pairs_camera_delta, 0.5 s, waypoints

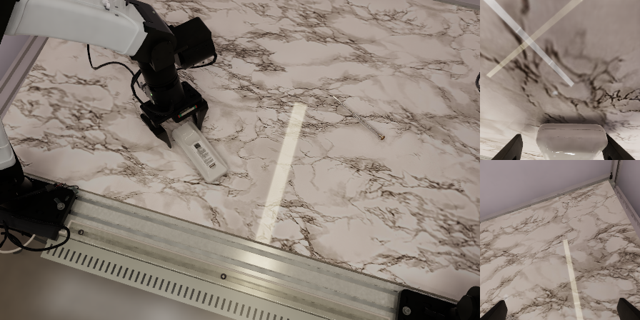R 439 -124 602, 18 -50 85, 88 47 9, 94. L -115 -53 766, 15 64 76, 80 -53 29, 68. Camera 701, 2 -40 -92

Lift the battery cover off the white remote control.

R: position x=+0 y=+0 z=+0 | L: position x=+3 y=-7 z=-8 rotation rx=+0.3 ry=+1.0 rz=-0.1 grip=-38
